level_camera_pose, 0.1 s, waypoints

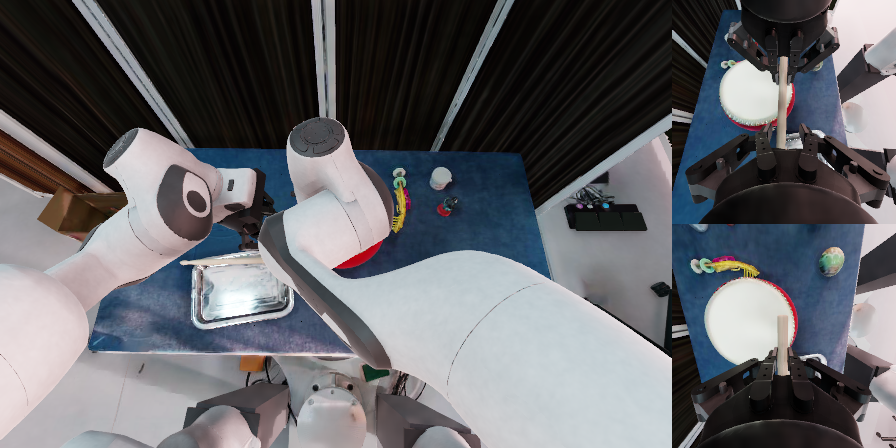R -19 659 256, 1 100 1, -3 1 -100, 14. L -126 652 252, 49 87 -3, -3 -1 -100, 45. Camera 873, 0 93 38, 100 0 0
R495665314501600501497501400014 L469663313549587497497499400045

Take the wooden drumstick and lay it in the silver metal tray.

R495664312500600500497500400000 L470665313550587498497499400045
